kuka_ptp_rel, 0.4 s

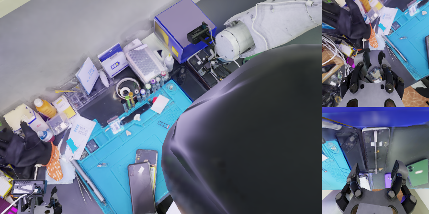R joints -130 48 97 -111 54 22 17, 377 -342 60, 20 -1 -98, -5 -100 0, 96. L joints 107 -66 -114 -132 52 -40 -67, 351 310 144, 63 -30 -72, -60 -77 -20, 21. Camera 159 64 906, 24 -19 -95, -63 -78 0

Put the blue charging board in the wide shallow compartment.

R: GRIP(95.7)
L: PTP_REL {A1 -4.02, A2 12.05, A3 9.58, A4 1.64, A5 -0.55, A6 -1.62, A7 -1.03}
L: GRIP(11.0)
